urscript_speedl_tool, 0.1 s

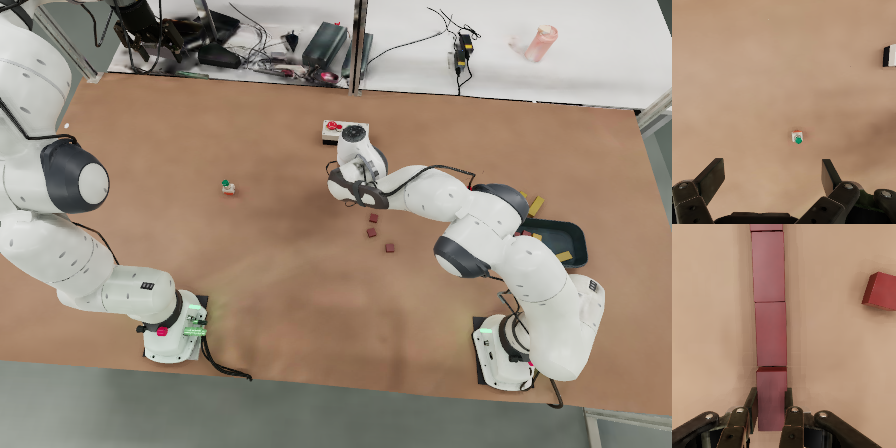R 60 1156 619, 0 100 0, 1 0 -100, 27. L -445 695 761, 8 100 -1, 99 -8 -11, 88. Camera 1178, 1 92 39, 100 -2 0

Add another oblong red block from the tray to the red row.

speedl(in_tool([0.000, 0.000, 0.000, 0.00, 0.00, 0.00]), a=5) # right
rq_move(241) # right
speedl(in_tool([0.000, 0.000, 0.000, 0.00, 0.00, 0.00]), a=5) # left
rq_move(0) # left
